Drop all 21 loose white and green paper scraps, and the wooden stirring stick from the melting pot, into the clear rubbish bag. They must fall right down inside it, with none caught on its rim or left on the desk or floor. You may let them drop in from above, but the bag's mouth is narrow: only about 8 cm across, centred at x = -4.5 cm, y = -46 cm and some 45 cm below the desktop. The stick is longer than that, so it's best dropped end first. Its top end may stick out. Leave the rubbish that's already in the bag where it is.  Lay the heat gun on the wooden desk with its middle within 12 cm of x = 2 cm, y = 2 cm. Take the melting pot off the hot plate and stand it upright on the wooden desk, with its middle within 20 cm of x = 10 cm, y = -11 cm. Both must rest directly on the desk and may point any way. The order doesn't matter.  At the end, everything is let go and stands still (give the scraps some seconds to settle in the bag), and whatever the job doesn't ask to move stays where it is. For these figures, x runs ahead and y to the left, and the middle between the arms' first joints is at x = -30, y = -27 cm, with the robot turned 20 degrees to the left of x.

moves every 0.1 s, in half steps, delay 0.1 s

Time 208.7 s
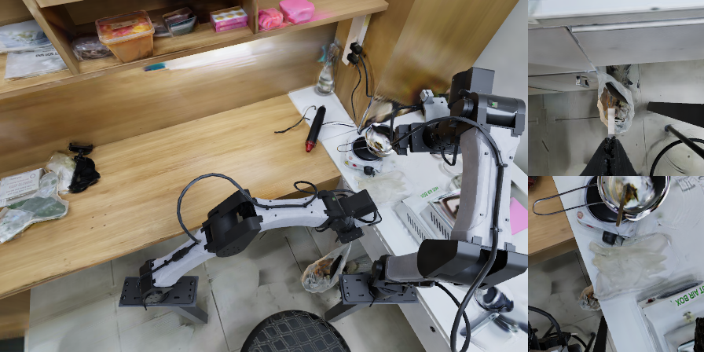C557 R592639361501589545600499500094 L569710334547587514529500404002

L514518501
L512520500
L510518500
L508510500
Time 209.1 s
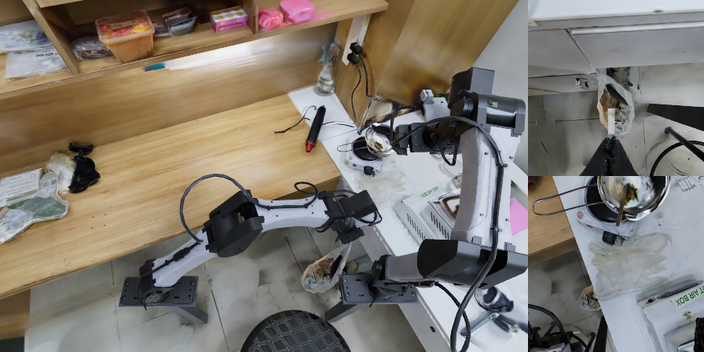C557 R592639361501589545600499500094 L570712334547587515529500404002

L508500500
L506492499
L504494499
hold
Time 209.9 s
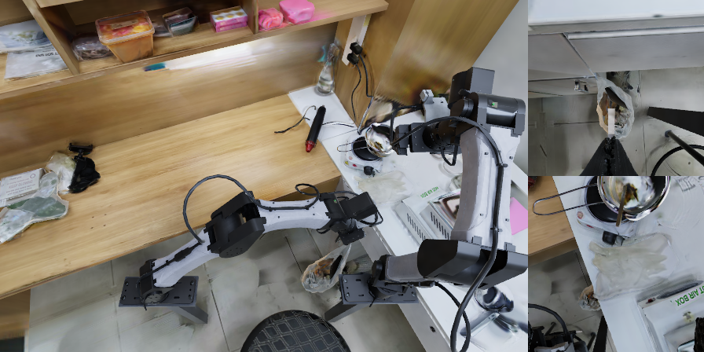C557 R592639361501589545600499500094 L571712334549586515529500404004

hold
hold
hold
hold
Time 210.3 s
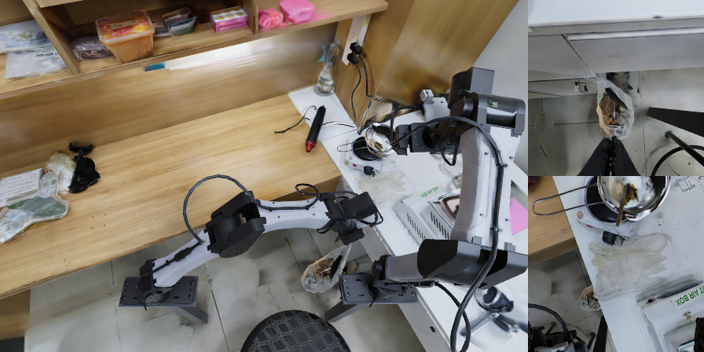C557 R592639361501589545600499500094 L571712334549586515529500404004

hold
L496502499
L496502499
L496502499
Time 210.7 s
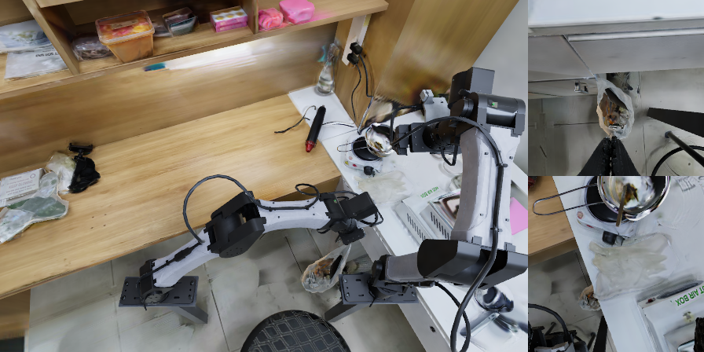C557 R592639361501589545600499500094 L571712334549586515529500404004

hold
hold
hold
L500496500
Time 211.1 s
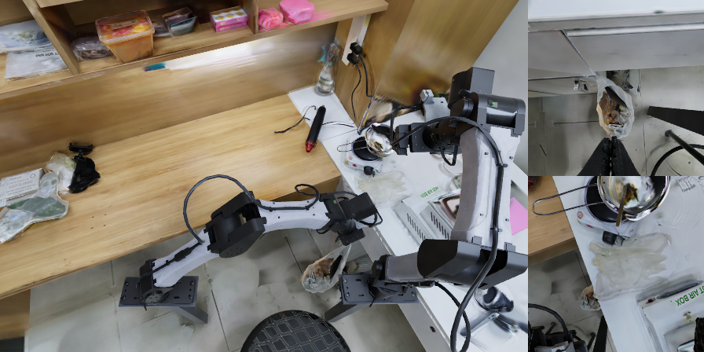C557 R592639361501589545600499500094 L571713334548586515529500404004

L500496500
L500496500
L500496500
L500494500
L502494500
L502494500
L502494500
L502494500
L502494500
L502494500
L502494500
L502494500
L502494500
L502494500
L502494500
L502494500
L502494500
L502496500
L493492503500498500526
L485488503500496500526
L447472510498488502514
L411456516495480505500
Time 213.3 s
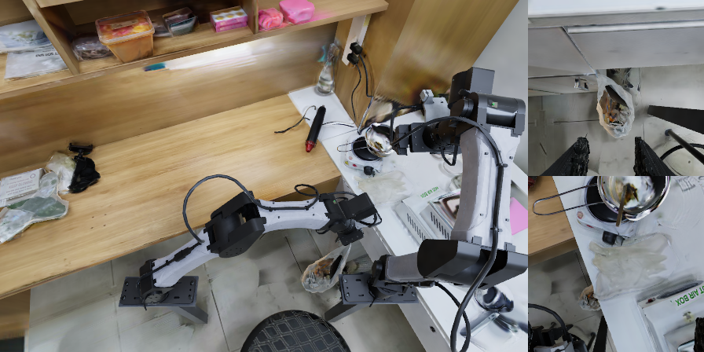C557 R592639361501589545600499500094 L569713334547587515530500405029

L370432528493468505500
L349416541493460503500
L324416552493452505500
L317422554492450509500
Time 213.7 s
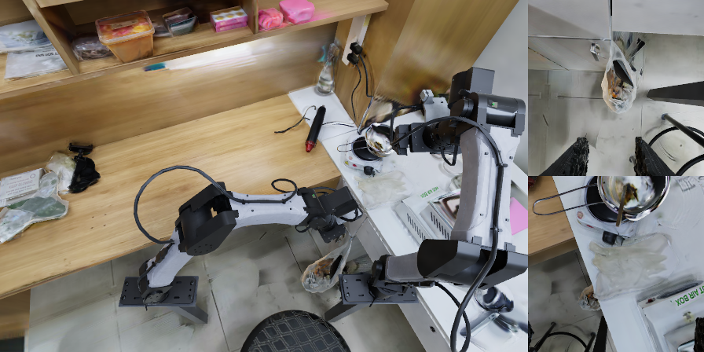C557 R592639361501589545600499500094 L547699336544588519545498411029

L309436547491450513500
L303446537491452516500
L296454532490452518500
L294454529490452520500
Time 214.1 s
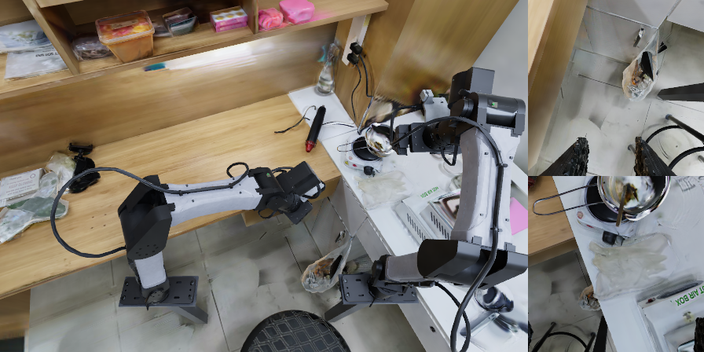C557 R592639361501589545600499500094 L520683343538588528565496424029

L292454527490452518500
L291456523488452520500
L290460518488452520500
L291462514488454520500
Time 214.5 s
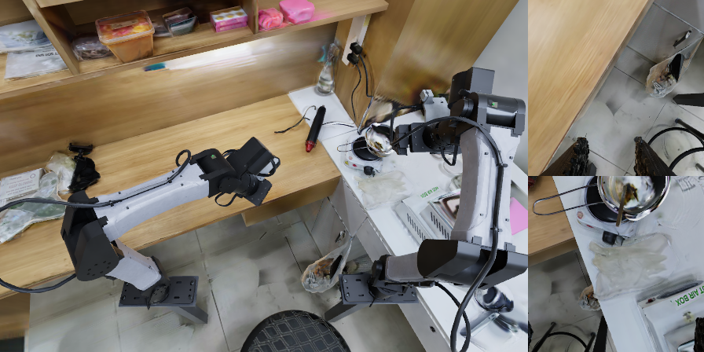C557 R592639361501589545600499500094 L491668351530588538583496444029

L292464508486456520500
L295462505486458518500
L303454505487462516500
L315440505490466510500
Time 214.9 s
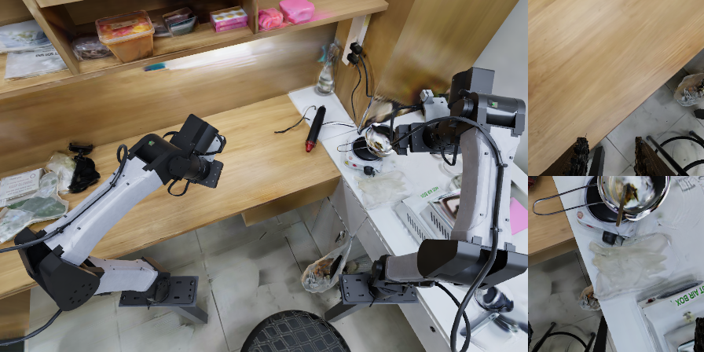C557 R592639361501589545600499500094 L457659356513589544596500472029

L325436505493470507500
L336440501491474502500
L362452496492482498500
L386462499491488496500
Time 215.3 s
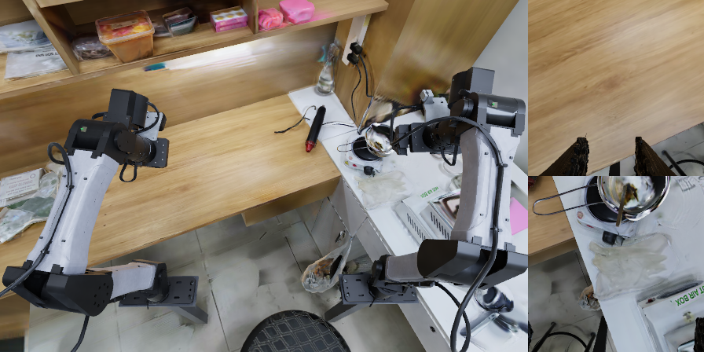C557 R592639361501589545600499500094 L429646360500587550600503496029

L424484501487498495500
L448496504487502493500
L479508502487506491500
L494510499489508492500
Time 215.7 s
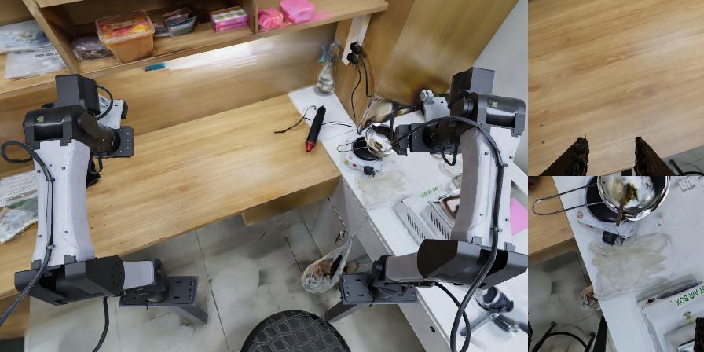C557 R592639361501589545600499500094 L413639361493586550600504506029

L506514501489510492500
L506516501489508492500
L506516501489506492500
L506516501491506492500
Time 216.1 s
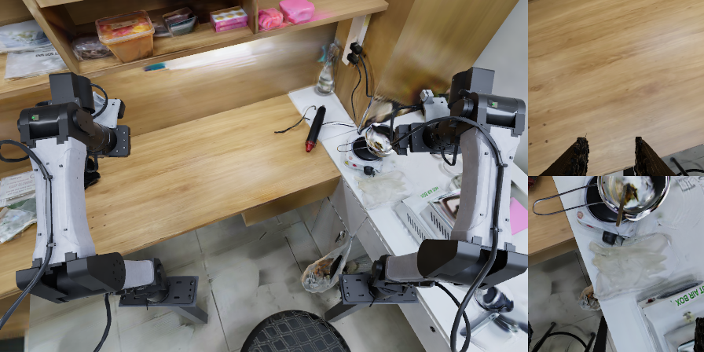C557 R592639361501589545600499500094 L412639361494587550600504505029

L506516501492506490500
L505516503492506490500
L505514503493504493500
L506508501495504495500
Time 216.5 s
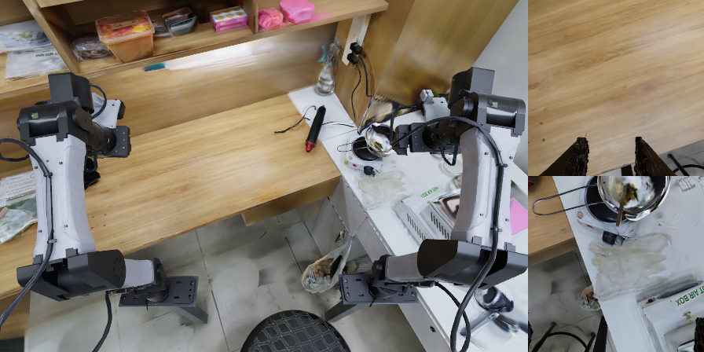C557 R592639361501589545600499500094 L413640361497588547600501503029

L504502499
hold
hold
hold
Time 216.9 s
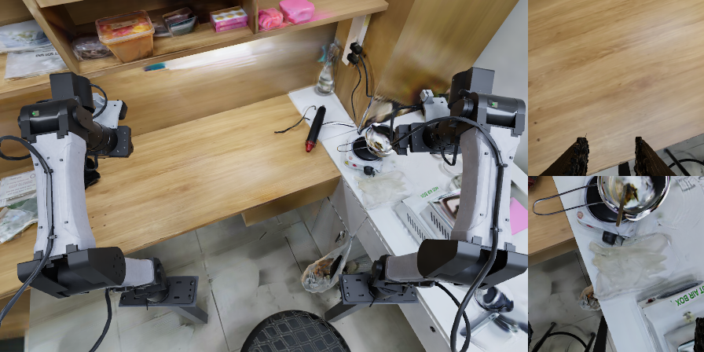C557 R592639361501589545600499500094 L413641361499589547600500502029

hold
R499508504502502500460
R500516508502502500460
R502550531508510500460
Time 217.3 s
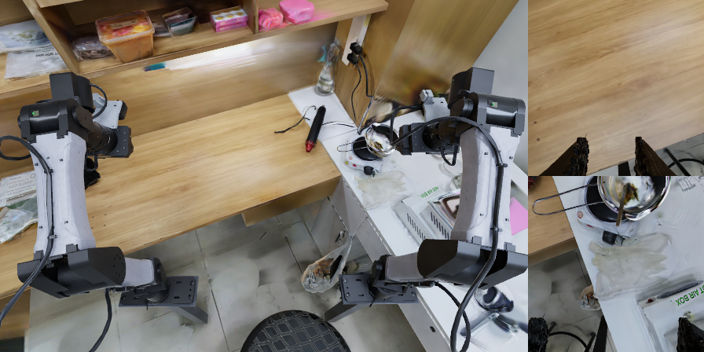C557 R592641361501590544600499500055 L413641361499589546600500502029

R504574552517516497475
R503600576525522497485
R508604600536528495500
R516594611540528494500
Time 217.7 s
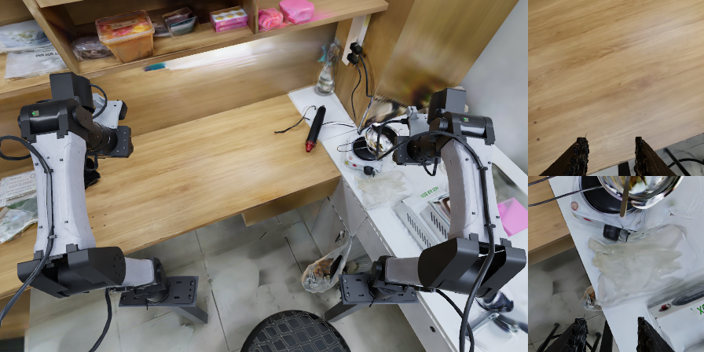C557 R591661366502590543600501493031 L413641361499589546600500502029

R521578617542526494500
R523546607538520494500
R519534596529514496500
R514516570521510496500
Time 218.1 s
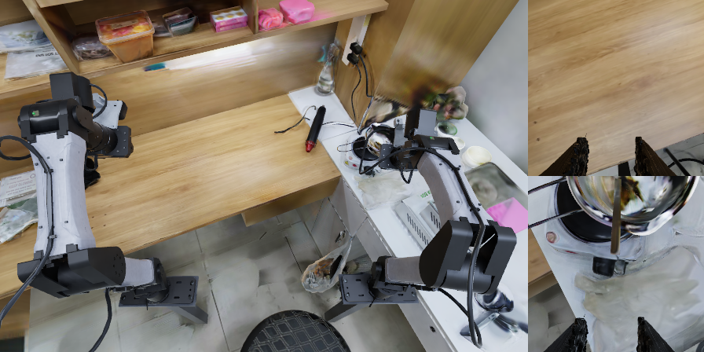C557 R593675377508585552599501485031 L413641361499589546600500502029

R510506549517506495500
R506500530513506497500
R504500519509504496500
R503502515505504497500
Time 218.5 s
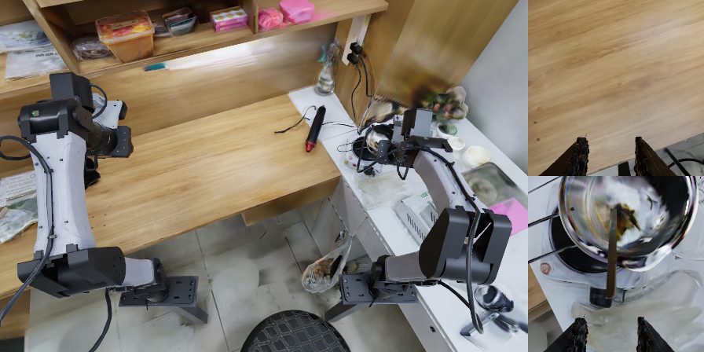C557 R594675382509582557599501483031 L413641361499589546600500502029

R504504511
R502504511
R502504509
R501504504
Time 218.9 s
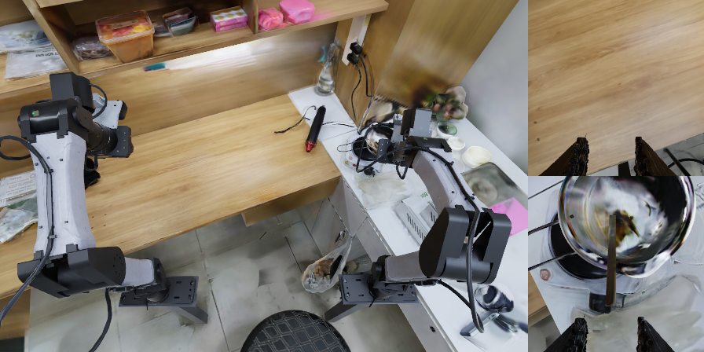C557 R594675383510581558598501482031 L413641361499589546600500502029

R502504502
hold
hold
hold
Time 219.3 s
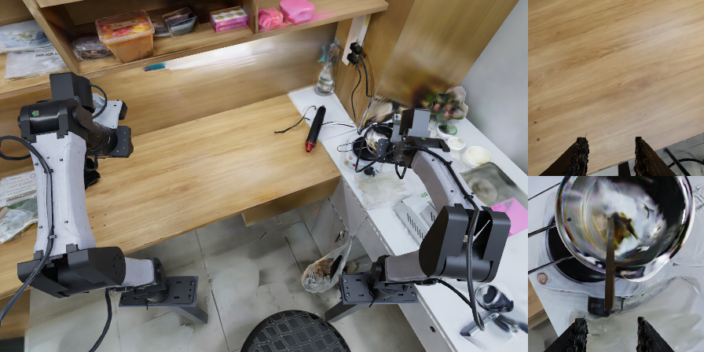C557 R594676383511581558598500481031 L413641361499589546600500502029

hold
R498506502
R497510505
R499520514
R500528520
R503530525
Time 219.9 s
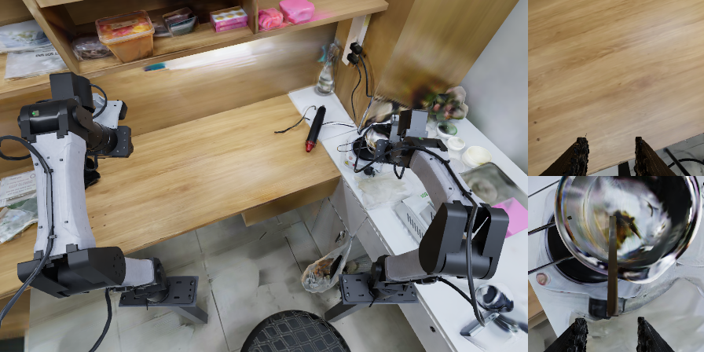C557 R594679385511581557598500482031 L413641361499589546600500502029

R503526525
R504514521
R503504517
R502498511
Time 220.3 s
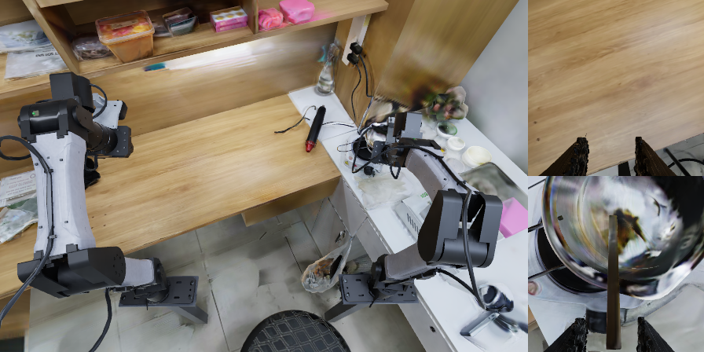C557 R594683387511582557598500482031 L413641361499589546600500502029

R501496506
R501498504
hold
hold
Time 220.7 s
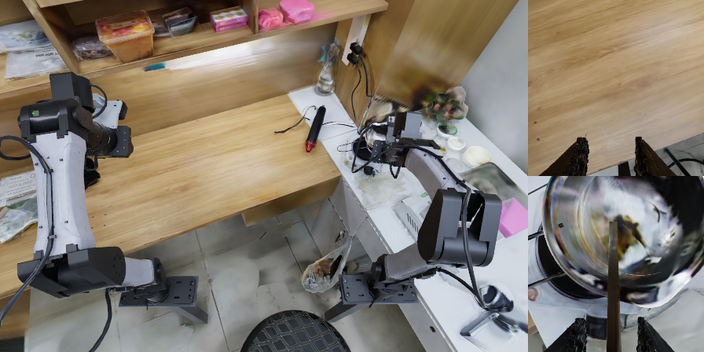C557 R594683388511581558598500482031 L413641361499589546600500502029

hold
hold
R500498500500498500469
R500498500500498500469
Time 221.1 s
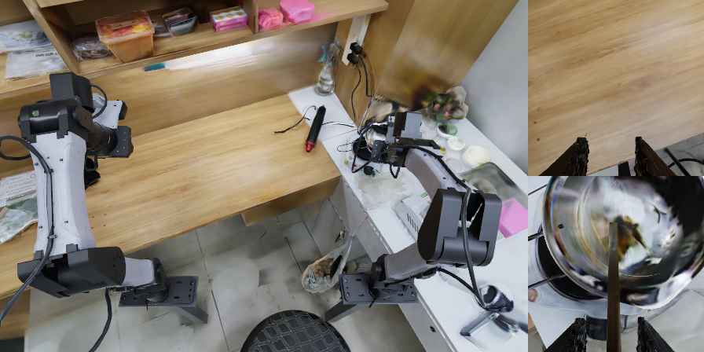C557 R594683388511581558598500482011 L413641361499589546600500502029

R500498500500498500490
hold
hold
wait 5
R498496500500498500508
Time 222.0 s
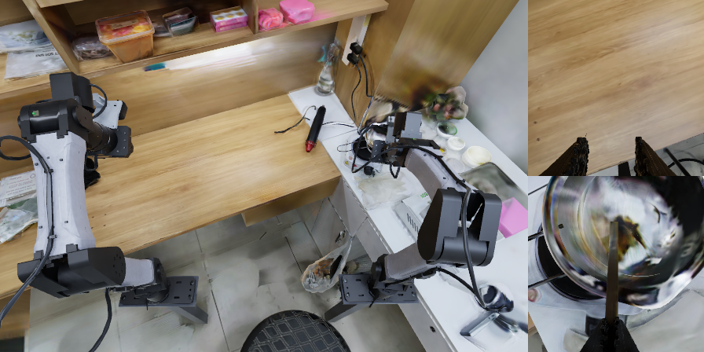C557 R594683388511581558598500482005 L413641361499589546600500502029

R498492500
R500472500
R500450500
R500408500
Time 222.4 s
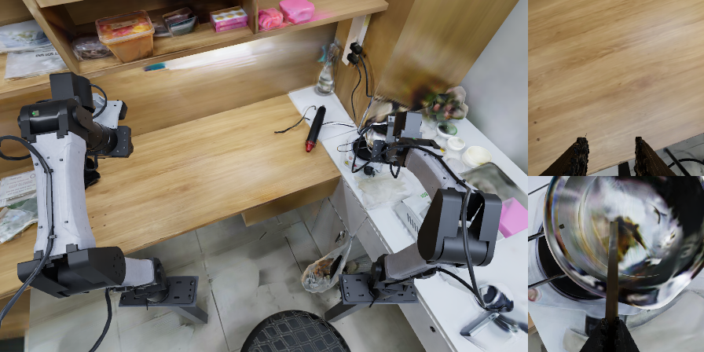C557 R594681389511581558598499482006 L413641361499589546600500502029

R499378496
R487372465492482500500
R475386432482464498500
R462440388472438498500
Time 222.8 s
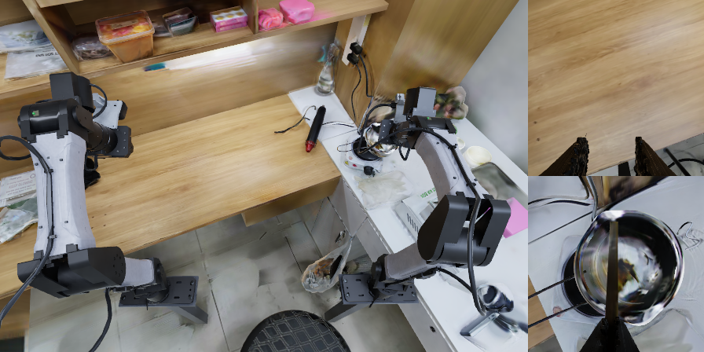C557 R593660391508578561599498489006 L413641361499589546600500502029

R451476361470420498500
R440500347472404498500
R429506349478396500500
R421520345471392490500
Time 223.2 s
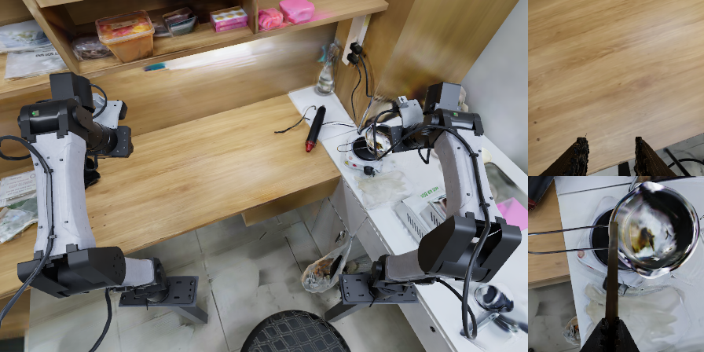C557 R589655374489584553596495528006 L413641361499589546600500502029

R419532338466392479500
R420540333461390472500
R423544327457390469500
R437562330454394464500
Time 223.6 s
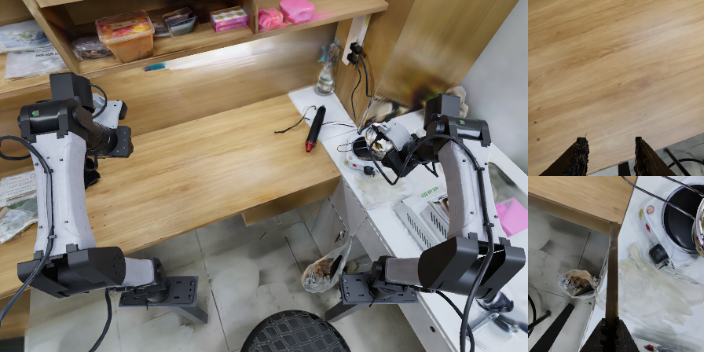C557 R577658356478592533567490573006 L413641361499589546600500502029

R451578333453398460500
R477628371456420444500
R502664413467440432500
R522688451477458424500
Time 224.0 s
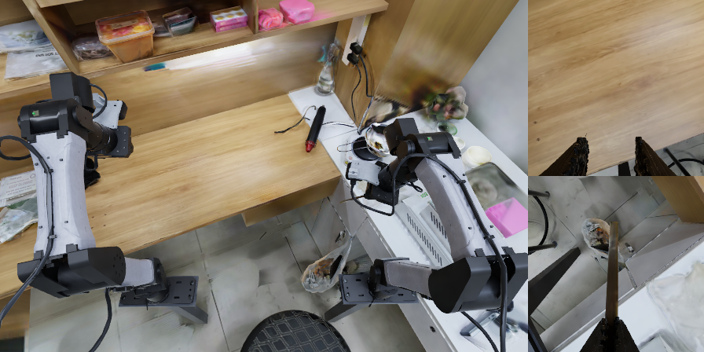C557 R568677335491600502522500598006 L413641361499589546600500502029

R532688492492468421500
R530686514500478429500
R526686522504484440500
R521684525512496462500
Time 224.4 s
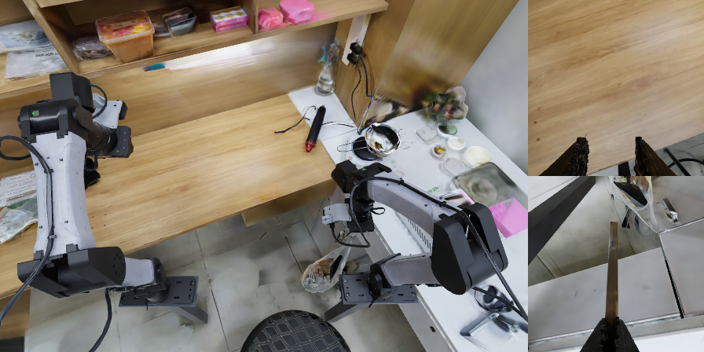C557 R570710331527596492501509600006 L413641361499589546600500502029

R514684529519502479500
R507682528522504492500
R500682531521504498500
R494662529520502500500
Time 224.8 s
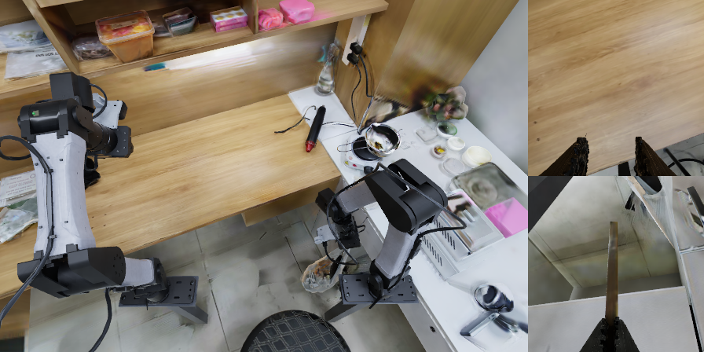C557 R573737330536593491501510600006 L413641361499589546600500502029

R494646529520502502500
R492606527520502502500
R492578529518502502500
R496542522515502499500
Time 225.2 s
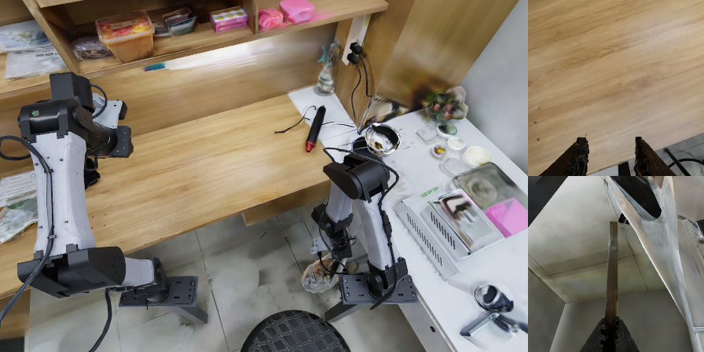C557 R572762333534594496501504600006 L413641361499589546600500502029

R502522509507502495500
R509506494502504492500
R515500487498504491500
R519498479494504489500
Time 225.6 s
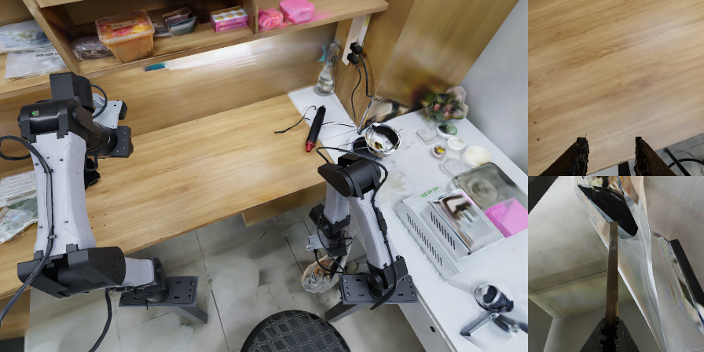C557 R570765337531595502501498600006 L413641361499589546600500502029

R519496475494502489500
R519496475494502489500
R522496474492502488500
R522496474492502488500
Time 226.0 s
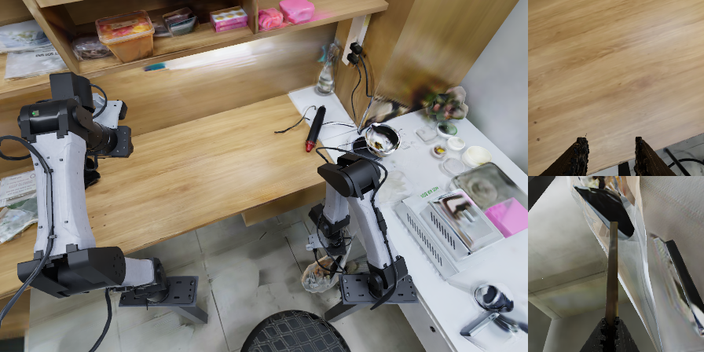C557 R570765337532595502501497600006 L413641361499589546600500502029

R520496473492502490500
R515496477491502492500
R509498484493500494500
R506498491
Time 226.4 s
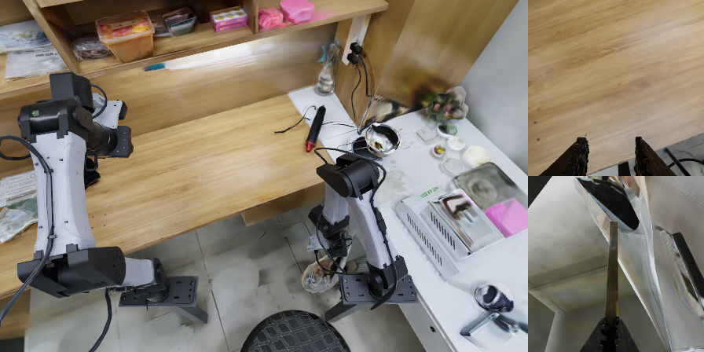C557 R572765335535594500502499600006 L413641361499589546600500502029

R504498493
hold
hold
hold
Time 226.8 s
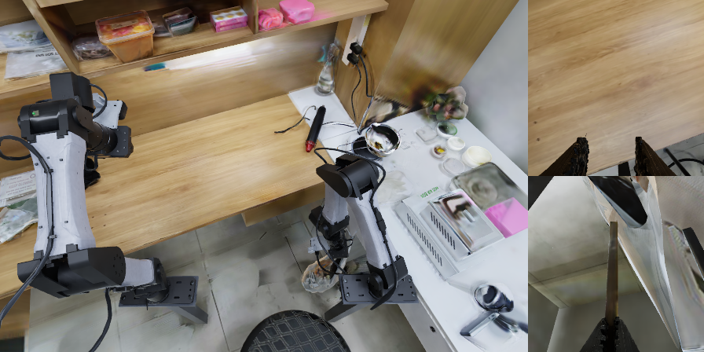C557 R572764334536593499502501600006 L413641361499589546600500502029

hold
R498492502502500502540
R500484502502500502540
R497440504502500502537
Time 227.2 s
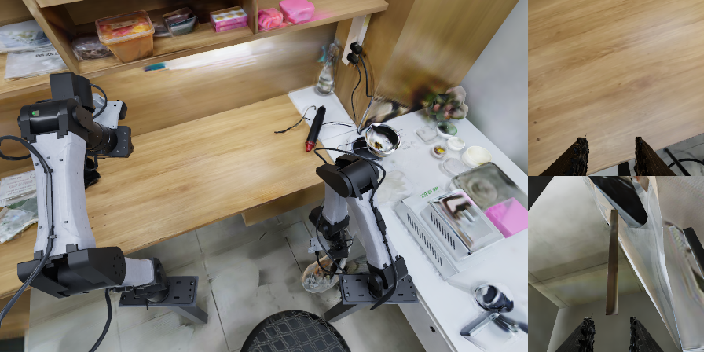C557 R572764334536593498502501600044 L413641361499589546600500502029

R496398507502500502516
R493346513504500503508
R496318507
R506302489
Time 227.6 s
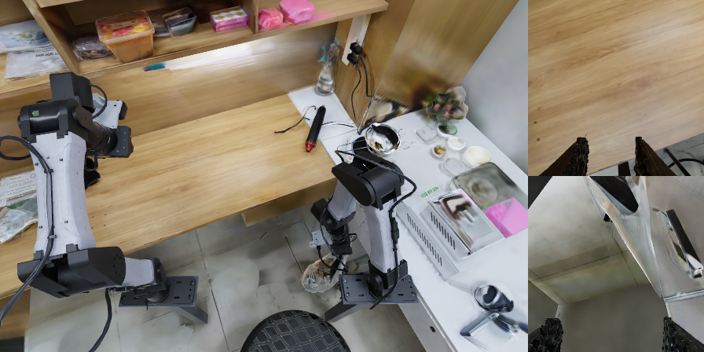C557 R570744337533594504502495600059 L413641361499589546600500502029

R518298473489502494500
R518300471494522501500
R515300475504540509500
R511326476514568523500
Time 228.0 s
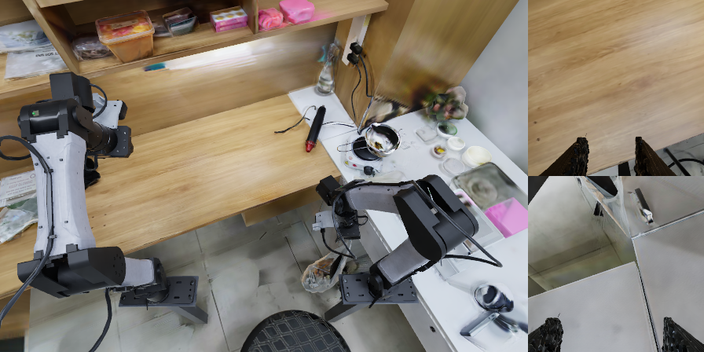C557 R569712339530595508508489599059 L413641361499589546600500502029

R507352477519588535500
R498374479519602545500
R486380487522606551500
R477380501523610558500
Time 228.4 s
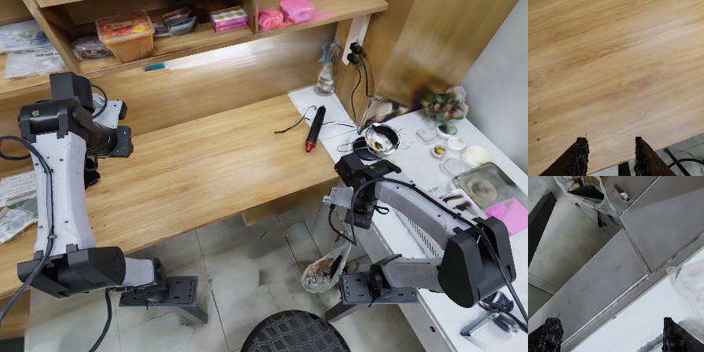C557 R571690338519598510552482584059 L413641361499589546600500502029

R475380511522612562500
R480398537515618556500
R486416560510620549500
R494448597505620538500
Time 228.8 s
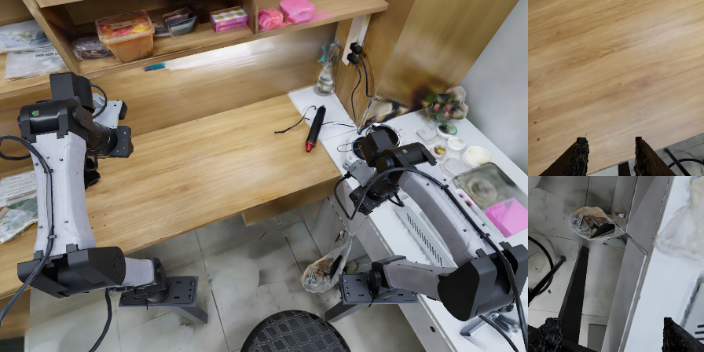C557 R570674343503599513591492540059 L413641361499589546600500502029

R501472623498622528500
R510484643500624520500
R514484650503626515500
R520482651506626509500
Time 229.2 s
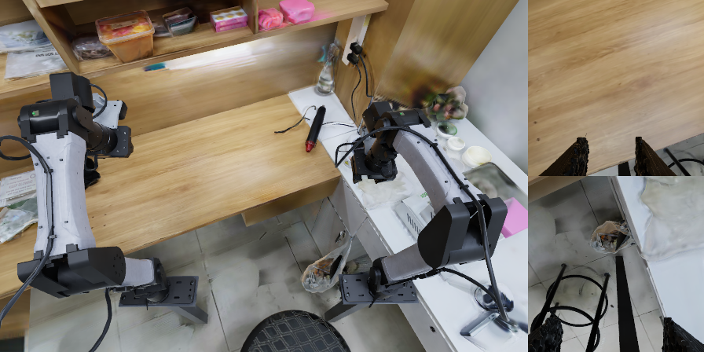C557 R572673362503600506599498483059 L413641361499589546600500502029

R524480650507628506500
R530484645506628501500
R535486636504626499500
R538498616507616497500
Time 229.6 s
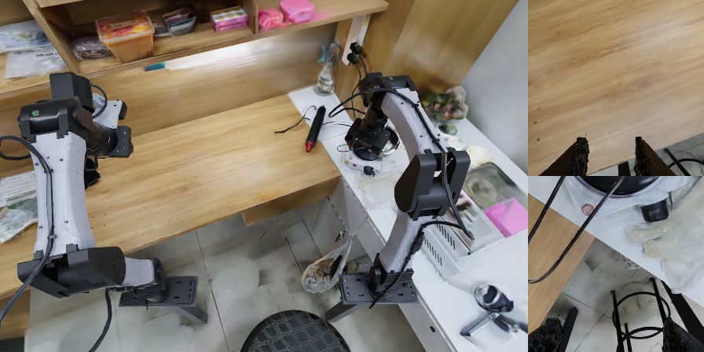C557 R574672388504600504572500431059 L413641361499589546600500502029

R537508597509606496500
R533524556503580496500
R529534528495556497500
R527528499490536498500
